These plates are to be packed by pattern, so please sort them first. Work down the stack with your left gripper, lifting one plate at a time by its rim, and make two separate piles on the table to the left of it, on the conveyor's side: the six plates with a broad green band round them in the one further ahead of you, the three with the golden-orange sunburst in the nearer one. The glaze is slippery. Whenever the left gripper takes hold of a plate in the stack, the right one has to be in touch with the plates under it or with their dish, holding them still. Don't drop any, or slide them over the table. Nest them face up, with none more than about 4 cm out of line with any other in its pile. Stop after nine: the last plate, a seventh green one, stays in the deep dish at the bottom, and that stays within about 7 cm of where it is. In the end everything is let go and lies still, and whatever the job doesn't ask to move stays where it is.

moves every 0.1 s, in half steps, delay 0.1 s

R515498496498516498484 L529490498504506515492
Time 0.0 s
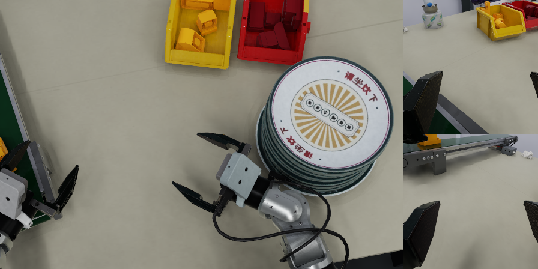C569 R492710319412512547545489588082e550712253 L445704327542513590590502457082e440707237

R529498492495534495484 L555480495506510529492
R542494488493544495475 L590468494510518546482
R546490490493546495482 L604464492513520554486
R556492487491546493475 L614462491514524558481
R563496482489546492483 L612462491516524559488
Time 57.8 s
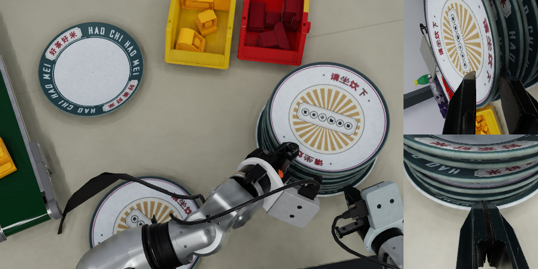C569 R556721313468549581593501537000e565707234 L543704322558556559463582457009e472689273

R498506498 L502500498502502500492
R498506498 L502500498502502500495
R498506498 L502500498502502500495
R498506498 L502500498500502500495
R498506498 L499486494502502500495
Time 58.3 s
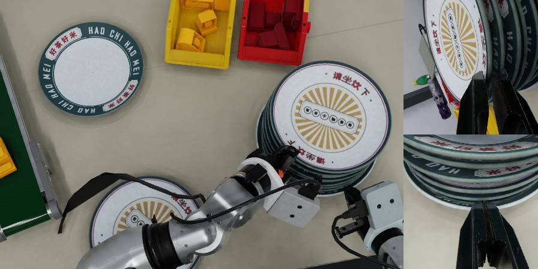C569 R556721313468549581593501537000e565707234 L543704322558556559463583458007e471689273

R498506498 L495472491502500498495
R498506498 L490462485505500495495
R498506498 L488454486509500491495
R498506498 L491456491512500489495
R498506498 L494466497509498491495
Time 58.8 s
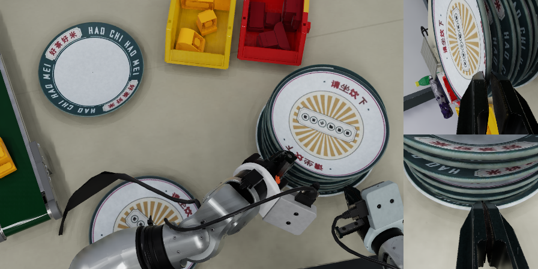C569 R556721313468549581593501537000e565707234 L542700319560555558463583459007e469689273

R498506498 L495476503507498493495
R498506498 L497478506505498495495
R498506498 L497482508505498497495
R498506498 L499482506505498497495
R498506498 L501482506505498497495
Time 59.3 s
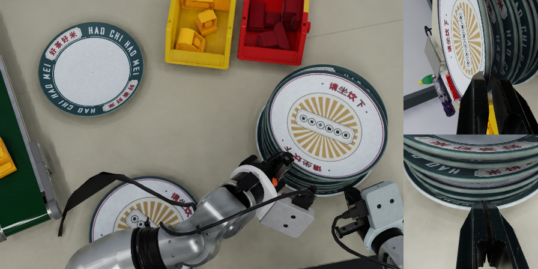C569 R556721313468549581593501537000e565707234 L541699318560555559464584459007e468689273

R498506498 L501482506505498495495
R498506498 L499484506505498497495
R498506498 L499490504
R498506498 L502492502
R496506497 L502496502
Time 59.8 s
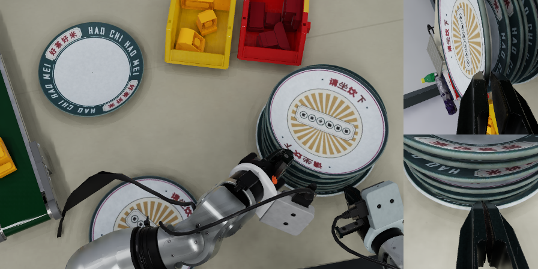C569 R556721313468549581593501537000e565707234 L541697319560553560465585460007e468688273

R498506498
R496506497
R496506497
R496506497
R496506497 L475488489505500497495
R498506498 L453474475507502493495
R496506497 L417468455507504491495
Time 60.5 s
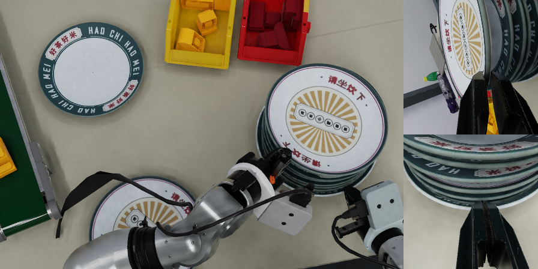C569 R556721313468549581593501537000e565707234 L537695318561550562467587463007e463689271

R496506497 L401468438508508489495
R496506497 L391488427505510493495
R498506498 L391504423503512494495
R496506497 L394520421500514498495
R496506497 L395522423503514496495
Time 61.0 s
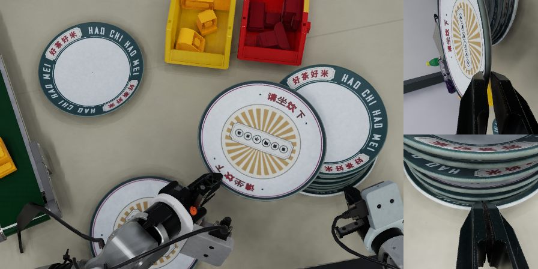C569 R556721313468549581593501537000e565707234 L510695306563547562469588465007e440692256

R496506497 L399524424501516496495
R496506497 L399522426501516494495
R496506497 L408526433503516494495
R498506498 L411530442503512492495
R498506498 L424540453505510491495
